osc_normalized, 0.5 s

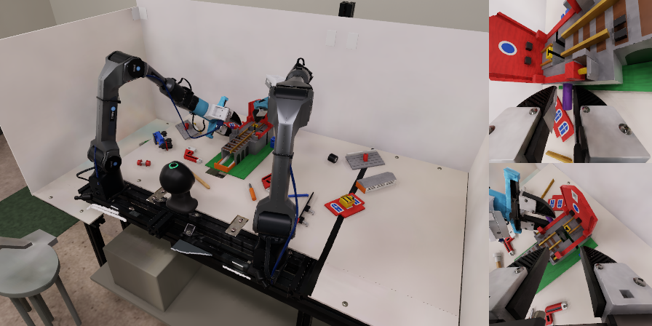R 440 -43 278, 24 54 -81, 80 -58 -16, 56. L 459 96 194, 58 -52 -62, -73 1 -69, 27. Camera -543 -509 840, 71 40 -57, 49 -87 0

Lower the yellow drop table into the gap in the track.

[-0.073, -0.383, -0.022, -0.085, 0.081, -0.356, -0.16, -0.113, 0.103, 0.118, -0.001, 0.004, 0.005, 0.39]
